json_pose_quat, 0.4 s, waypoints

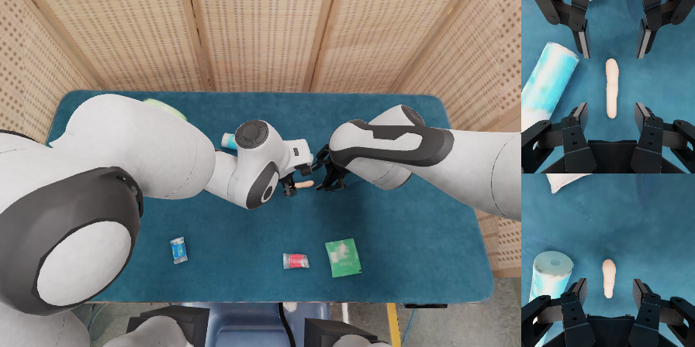R 486 -141 62, -11 43 -90, -97 -25 0, 52. L 468 -62 63, 9 -34 -94, -97 -26 0, 52. Camera 166 16 846, 37 2 -93, 9 -100 2
{"right": {"position": [0.486, -0.141, 0.062], "rotation": [0.138, -0.769, 0.598, 0.178], "gripper": 0.052}, "left": {"position": [0.468, -0.062, 0.063], "rotation": [0.111, 0.780, -0.600, 0.141], "gripper": 0.052}}

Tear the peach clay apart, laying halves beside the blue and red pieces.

{"right": {"position": [0.483, -0.129, 0.027], "rotation": [0.138, -0.770, 0.597, 0.179], "gripper": 0.030}, "left": {"position": [0.470, -0.073, 0.026], "rotation": [0.113, 0.776, -0.604, 0.142], "gripper": 0.035}}
